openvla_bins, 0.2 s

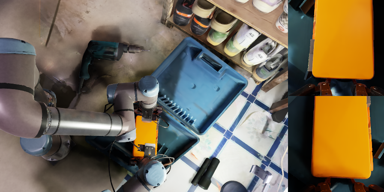R -4 297 1061, -14 14 98, 99 11 12, 37. L 15 89 1124, -1 41 91, -100 -7 2, 38. Camera 1129, 0 -28 -96

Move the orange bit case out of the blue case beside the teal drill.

128 124 113 128 128 128 106 128 124 113 128 128 128 108
